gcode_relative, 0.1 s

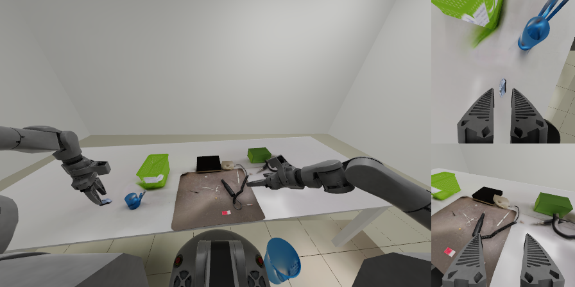R 344 -200 114, 61 36 -71, 51 -86 0, 118. L 281 617 51, 0 0 -100, -92 -38 0, 50. Base. Camera -122 25 609, 87 0 -50, 0 -100 0

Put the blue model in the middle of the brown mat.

T2 G91 G1 X0.9 Y-1.3 Z-3.3 A-0.1 B-0.1 C0.0 S49.2
